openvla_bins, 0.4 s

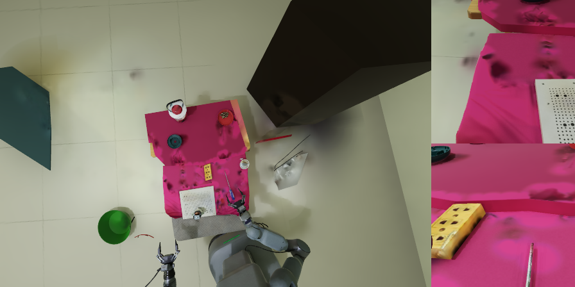R 123 359 1020, -46 -85 26, 89 -46 8, 101. L -316 644 897, -17 -94 31, 99 -17 2, 101. Camera 1154, 0 -6 -100

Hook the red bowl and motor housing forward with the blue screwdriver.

132 159 158 121 137 146 255 128 128 128 128 128 128 255
